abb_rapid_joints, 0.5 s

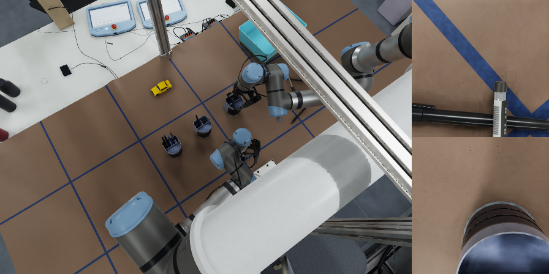R joints 35 -55 101 -91 102 -113, 489 -143 129, 22 1 -98, 3 100 2, 9. L joints -12 -131 -95 -91 -98 50, 251 14 17, 0 0 -100, -73 69 0, 18. Camera 61 329 1361, 25 -17 -95, -56 -83 0
T_ROB_R: MoveAbsJ [34.6,-55.3,101.1,-90.5,101.8,-112.6], vmax, fine, tool0;
T_ROB_R: g_MoveTo 9.1;
T_ROB_L: MoveAbsJ [-12.4,-130.8,-94.9,-91.1,-98.3,50.1], vmax, fine, tool0;
T_ROB_L: g_MoveTo 18.0;

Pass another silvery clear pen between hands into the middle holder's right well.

T_ROB_R: MoveAbsJ [34.7,-55.3,101.1,-90.6,101.9,-112.7], vmax, fine, tool0;
T_ROB_R: g_MoveTo 16.0;
T_ROB_L: MoveAbsJ [-12.4,-130.6,-95.2,-90.9,-98.3,50.1], vmax, fine, tool0;
T_ROB_L: g_MoveTo 0.0;
